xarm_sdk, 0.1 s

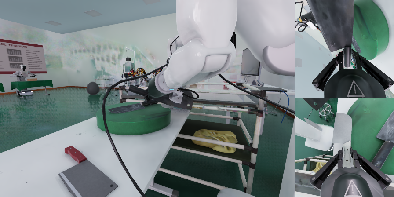R 302 -108 138, -19 45 -87, 96 25 -8, 27. L 281 180 206, 74 -61 -29, 5 49 -87, 31. Camera -98 709 306, 57 -80 -19, -82 -58 -2
right.set_servo_cartesian([302.3, -108.3, 137.6, -174.9, -28.7, 102.2])
right.set_gripper_position(230)
left.set_servo_cartesian([281.2, 180.0, 205.7, -108.5, 23.0, -137.0])
left.set_gripper_position(262)

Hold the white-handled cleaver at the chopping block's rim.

right.set_servo_cartesian([302.4, -100.3, 118.2, -175.1, -29.7, 105.3])
right.set_gripper_position(0)
left.set_servo_cartesian([281.4, 180.2, 205.5, -108.6, 23.0, -136.9])
left.set_gripper_position(0)
